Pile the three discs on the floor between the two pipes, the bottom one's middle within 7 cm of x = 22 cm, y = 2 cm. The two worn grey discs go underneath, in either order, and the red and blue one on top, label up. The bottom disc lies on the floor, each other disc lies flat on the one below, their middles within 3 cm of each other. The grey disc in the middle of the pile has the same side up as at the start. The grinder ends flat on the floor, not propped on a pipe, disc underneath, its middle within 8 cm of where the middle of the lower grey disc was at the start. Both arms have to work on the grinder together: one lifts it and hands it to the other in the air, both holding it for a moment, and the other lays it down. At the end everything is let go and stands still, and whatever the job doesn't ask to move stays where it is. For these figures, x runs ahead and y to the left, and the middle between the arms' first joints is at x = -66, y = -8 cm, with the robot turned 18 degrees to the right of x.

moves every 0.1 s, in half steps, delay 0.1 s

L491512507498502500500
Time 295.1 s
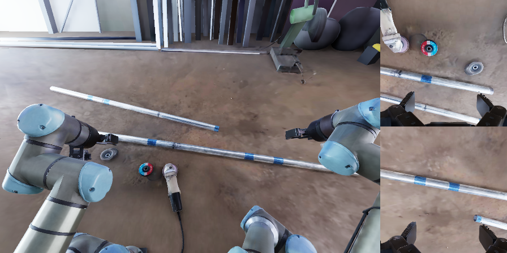C548 R608638357498588547400499499087 L412639350497590544400500494087

L485524513496502500500
L461556530490506501500
L448580541486508503500
L428604555482512502500
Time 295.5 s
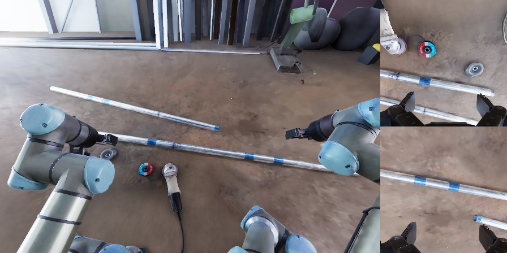C548 R608638357498588547400499499087 L408645353498591541400500496087

L426612559480512502500
L420618563480514502500
L422618561480514502500
L420614563480514502500
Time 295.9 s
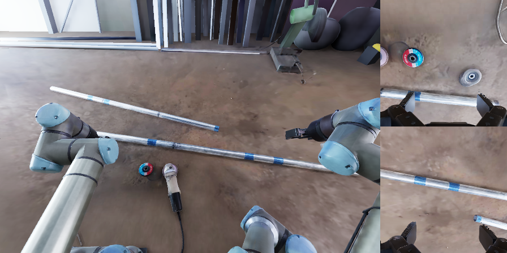C548 R608638357498588547400499499087 L395665364500595530400498504087

L422614563480512502500
L420614563480512502500
L422616563482512500500
L420614563480514500500
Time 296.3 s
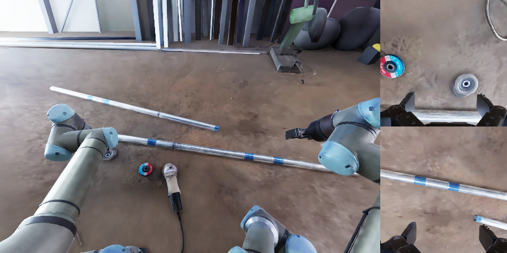C548 R608638357498588547400499499087 L381686375500598518401498513087

L422616563480514502500
L422616561480514502500
L424620557482512502500
L442622545486508501500
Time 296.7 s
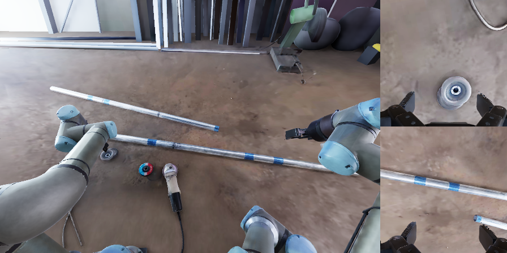C548 R608638357498588547400499499087 L367706386501600505402499521087

L459622532490506501500
L483594514
L491564507
L498528500
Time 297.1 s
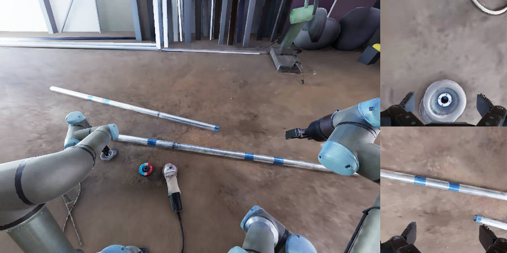C548 R608638357498588547400499499087 L360725391500600500403500525087

L498516498
L500504498
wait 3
L498518500
L498532500
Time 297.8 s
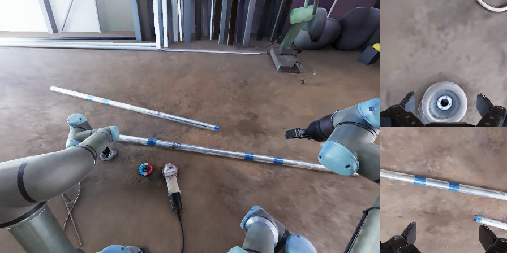C548 R608638357498588547400499499087 L360728391500600500403500525087

L498558498
L500572498
L500566498
L500548500
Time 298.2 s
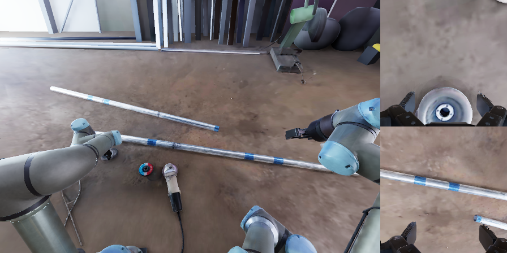C548 R608638357498588547400499499087 L360738391500600500403500525087

L501524508
L504514516
L504504518
L503500512
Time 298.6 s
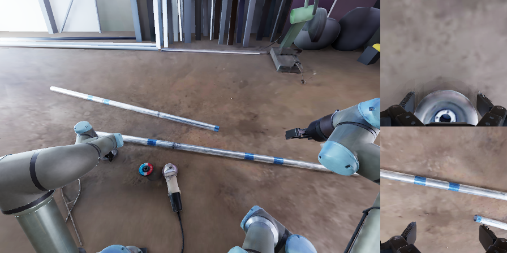C548 R608638357498588547400499499087 L360743392500600500403500525087

L500498504500500500460
L500496502500500500460
L500496502500500500460
L500496502500500500460
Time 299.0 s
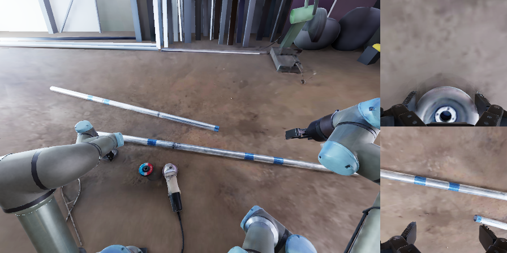C548 R608638357498588547400499499087 L361743393500600499403500525083

L500496502500500500460
L500496502500500500460
hold
hold
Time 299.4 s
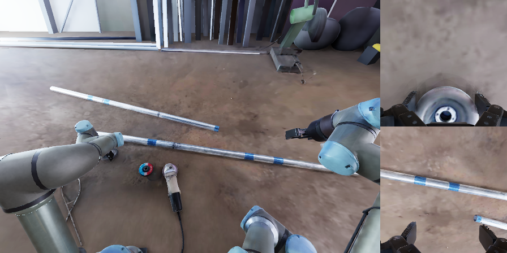C548 R608638357498588547400499499087 L361743393500600499403501525083

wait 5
L500484500
L500470500
L515440515
L527424531
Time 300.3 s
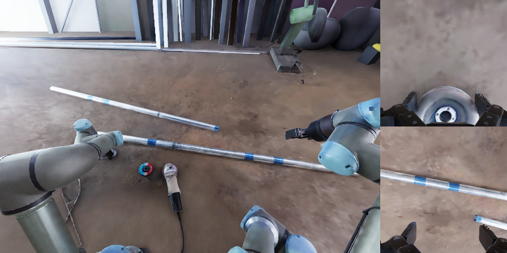C548 R608638357498588547400499499087 L361739394500600499403501525083

L560434568
L580458590
L600488612
L600500612
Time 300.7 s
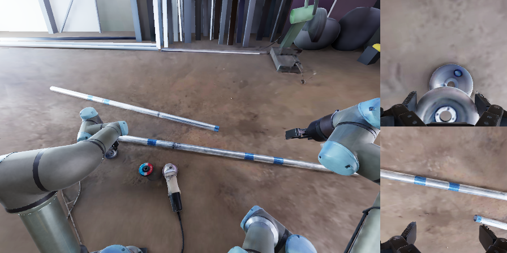C548 R608638357498588547400499499087 L371728406500600500403500525083

L602506612
L602506612
L602506612
L602508614
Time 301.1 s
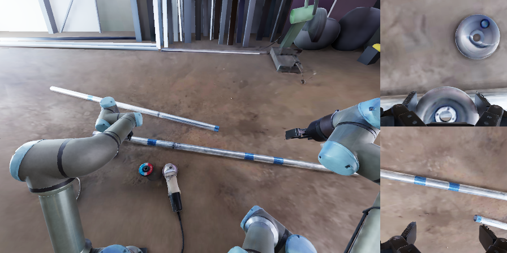C548 R608638357498588547400499499087 L390728426500600500403500525083

L602510612
L600516610
L578540584
L555560559
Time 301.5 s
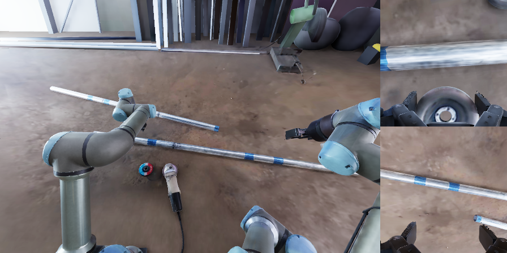C548 R608638357498588547400499499087 L405728444500600500403500525083

L524576524
L511576511
L500562498
L500548496
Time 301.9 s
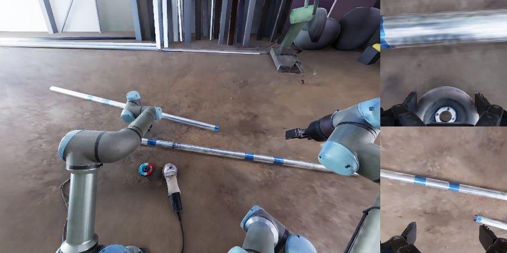C548 R608638357498588547400499499087 L412740452500600500403500525083

L500526498500500502514
L500520498500500502505
L500512498500500500505
L498510496
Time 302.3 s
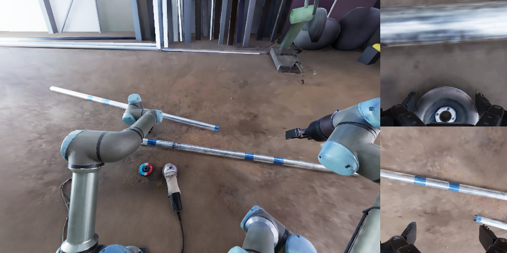C548 R608638357498588547400499499087 L412744452499600500403499525084

L498508496
L498508496
L500506498
L498506498
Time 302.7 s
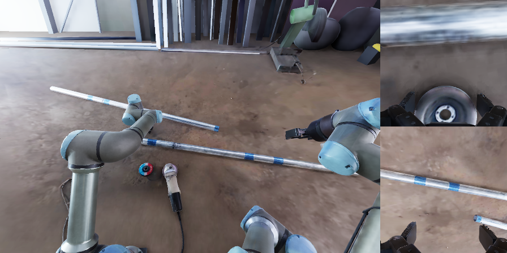C548 R608638357498588547400499499087 L412744452500600500403500525087

L498506498
L500504498
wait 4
L500484498
L498470496
L486436481
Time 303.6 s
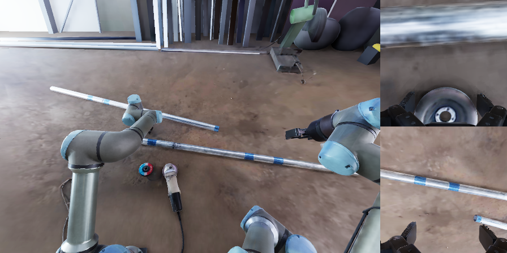C548 R608638357498588547400499499087 L412744452500600500403500525087

L475412467502498500500
L444420432500494500500
L422444408500492500500
L402474388500490500500
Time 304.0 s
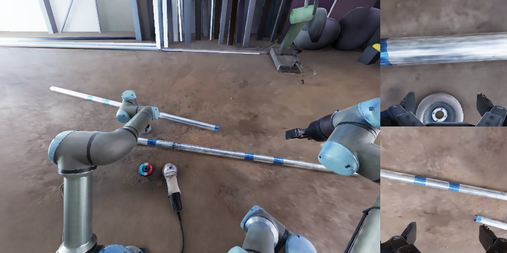C548 R608638357498588547400499499087 L409733446500600500403500524087

L400484388502490500500
L398492388502488500500
L398492386502488500500
L400492386502490500500
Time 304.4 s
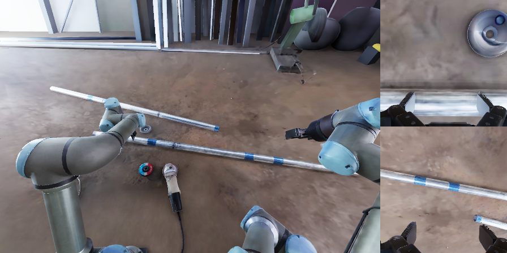C548 R608638357498588547400499499087 L389731423500600499401500516087

L400494386500490502500
L408494395500490502500
L413496403500490500500
L440500434502494500500
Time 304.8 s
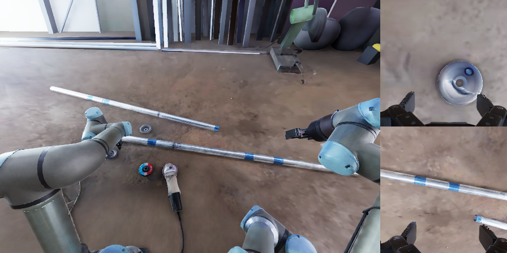C548 R608638357498588547400499499087 L372731403500600499400500510087

L460504458
L485502487
L493496493
L500494500
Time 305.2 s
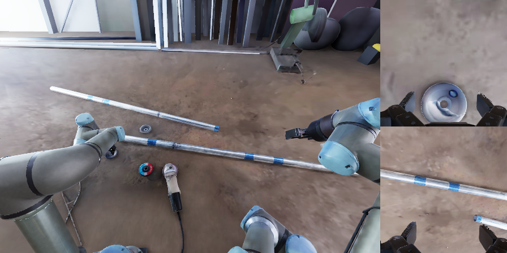C548 R608638357498588547400499499087 L365732396500600499400500508087

L500494500
L498496500
L498496502
L498496502
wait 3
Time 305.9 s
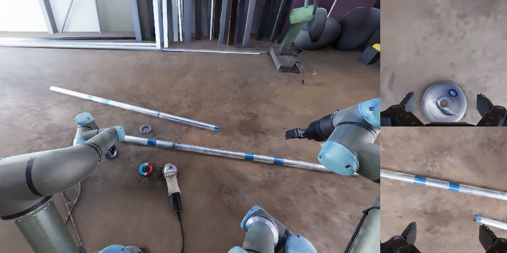C548 R608638357498588547400499499087 L365731396499600500400500508087

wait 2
L502516500
L502530500
L502558498
L504576496
L504570496
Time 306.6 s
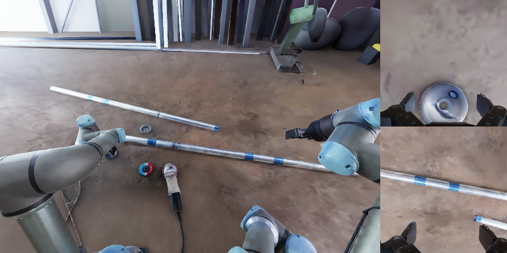C548 R608638357498588547400499499087 L365735396499600500400499508087

L504552498
L503528508
L502520516
L502510516
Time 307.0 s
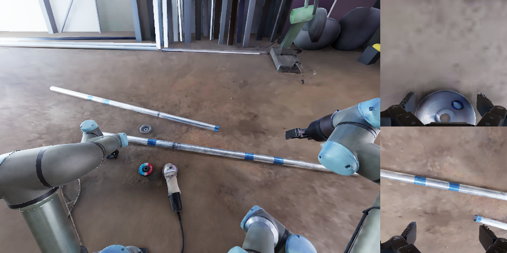C548 R608638357498588547400499499087 L365744396499600500400499508087

L501506508
L502504500498500498460
L502502500498500498460
L502502498500500498460
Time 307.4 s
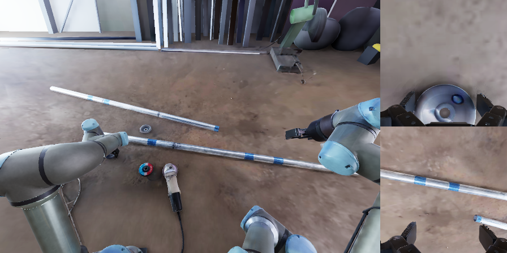C548 R608638357498588547400499499087 L365745399500600500400500508085

L502504498500500500460
L502504498500500500460
L502502498498500500460
hold
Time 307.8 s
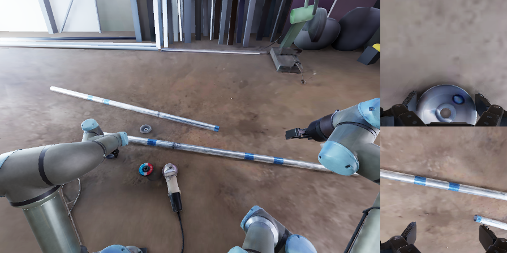C548 R608638357498588547400499499087 L365745399500600500400500508083

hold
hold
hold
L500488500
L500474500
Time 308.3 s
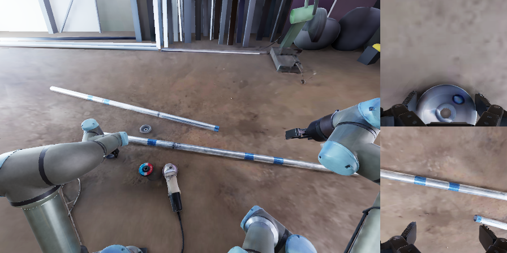C548 R608638357498588547400499499087 L365745399500600500400500508083

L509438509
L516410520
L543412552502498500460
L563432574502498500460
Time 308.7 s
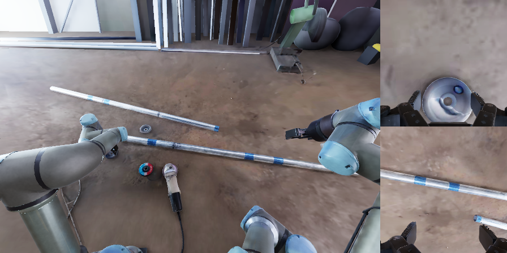C548 R608638357498588547400499499087 L368735400500600499400500508070

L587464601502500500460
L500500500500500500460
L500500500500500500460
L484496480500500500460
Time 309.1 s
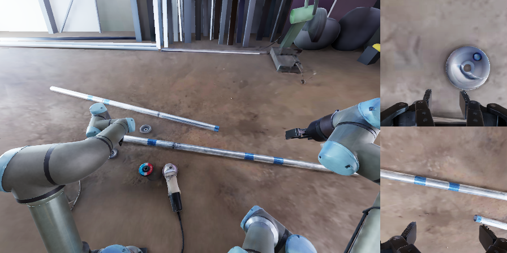C548 R608638357498588547400499499087 L375730409500600500400500507035

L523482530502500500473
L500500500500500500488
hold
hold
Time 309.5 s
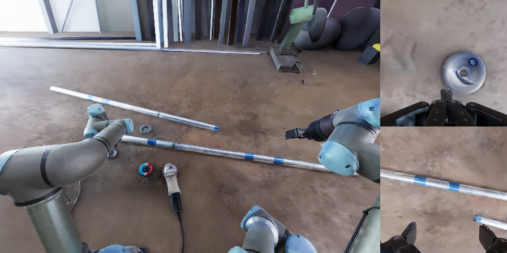C548 R608638357498588547400499499087 L376728410500600500400500507001

hold
L489502487500500500540
L480504474500500500540
L461508446500500500540
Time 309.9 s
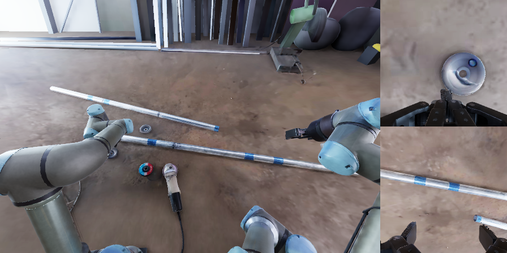C548 R608638357498588547400499499087 L375729409500600500400500507007

L447508429500500500540
L450508433500500500540
L462506452500500500540
L484500480500500500536
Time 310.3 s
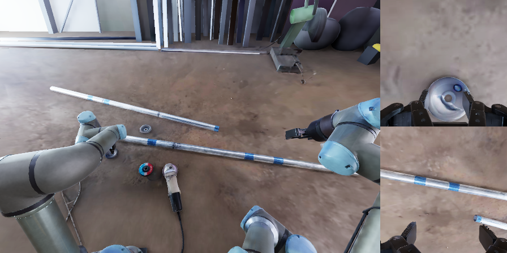C548 R608638357498588547400499499087 L367731398500600499400500507058

L491498491500500500524
L500496500502500500511
L500496502
L500496502
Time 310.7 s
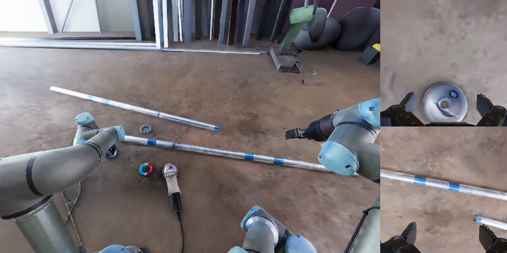C548 R608638357498588547400499499087 L365731396500600499400500507087

L500496502
L500496502
hold
hold
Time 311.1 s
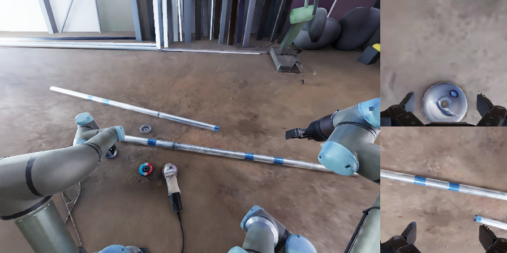C548 R608638357498588547400499499087 L365731396500600500400500507087

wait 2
L500516500
L500530500
L500560498
L500576496
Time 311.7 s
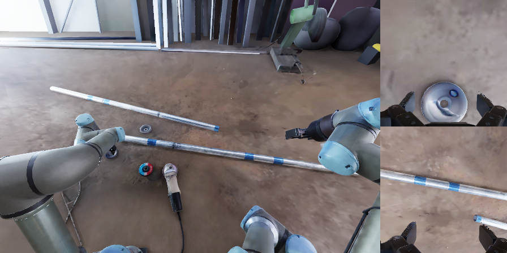C548 R608638357498588547400499499087 L365734396500600501400500507087

L500572496
L500554498
L501530506
L503520514
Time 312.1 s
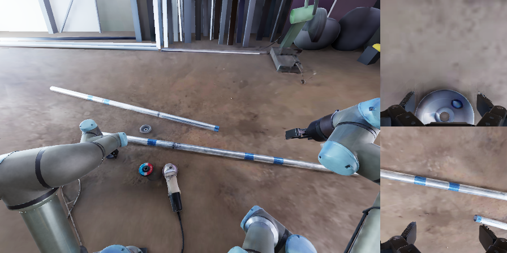C548 R608638357498588547400499499087 L365744397500600501400500507087

L503508514
L503506508
L502502500498500500460
L502502500498500500460
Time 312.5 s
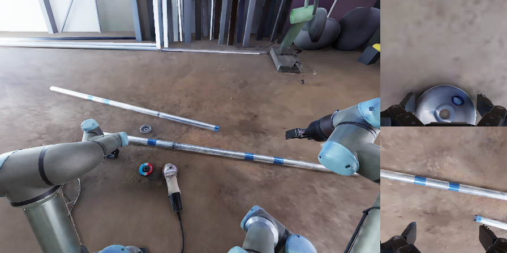C548 R608638357498588547400499499087 L365745399500600500400500507087

L502502500498500500460
L500502500498500500460
L500504498498500500460
L500504498500500500460
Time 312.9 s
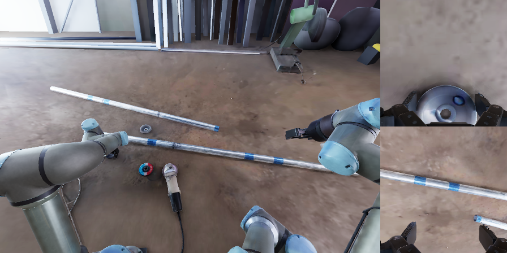C548 R608638357498588547400499499087 L366745399500600500400500507083

L500506498
L500504498
hold
hold
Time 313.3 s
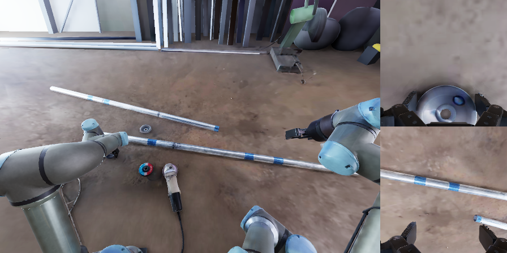C548 R608638357498588547400499499087 L366745399500600500400500507083

L500488498
L500474498
L509438509
L514408523
L543408552
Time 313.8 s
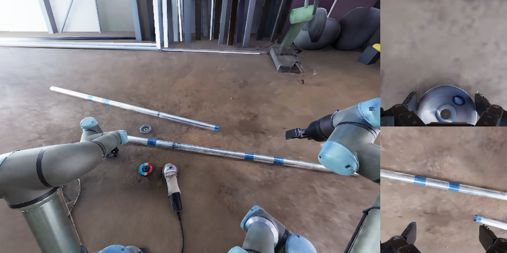C548 R608638357498588547400499499087 L366739399500600499400500507083

L563430574
L589464601
L594486605
L600500610
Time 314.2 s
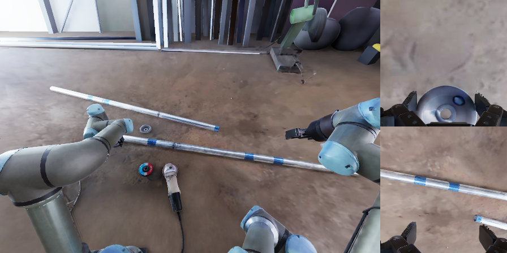C548 R608638357498588547400499499087 L378728412500600500400500507082

L598498610
L598498612
L598498612
L598504608
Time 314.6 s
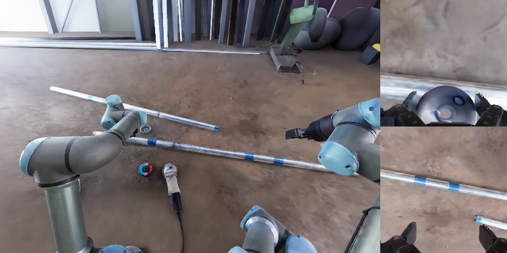C548 R608638357498588547400499499087 L395728432500600500400500507082

L596506606
L576524584
L556536564
L527554529
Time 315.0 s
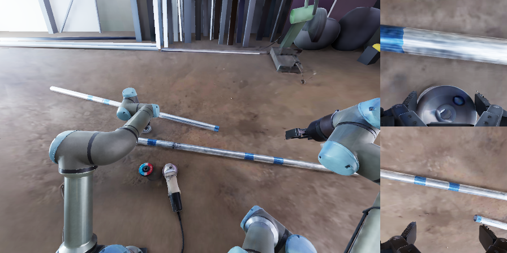C548 R608638357498588547400499499087 L411731449500600500400500507082

L513556515
L500546502
L500534502
L500516500500500500514
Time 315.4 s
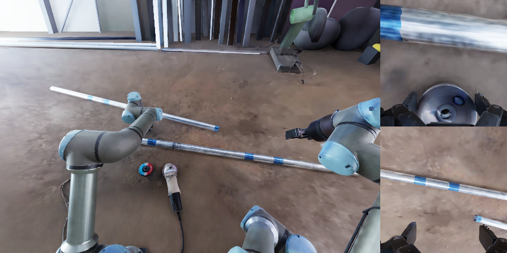C548 R608638357498588547400499499087 L413740452500600500400500507082

L500510500500500500505
L500502500500500500505
hold
hold
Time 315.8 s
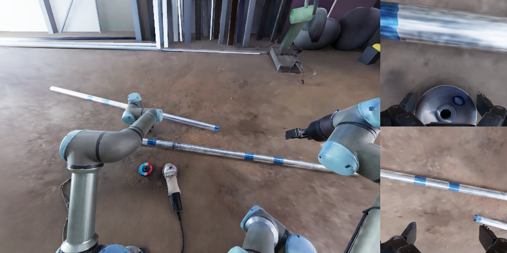C548 R608638357498588547400499499087 L413742451500600499400500507087

hold
L500486498
L500472496
L505444470
L509426447
L517438401
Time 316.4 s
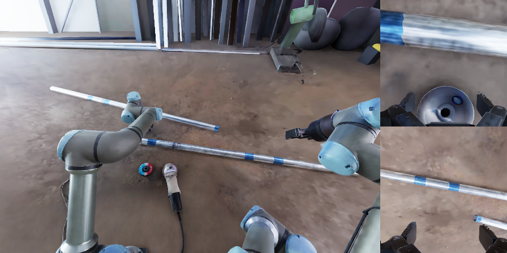C548 R608638357498588547400499499087 L414737449500600499400500507087

L524462376
L528484356
L528488358
L528492356
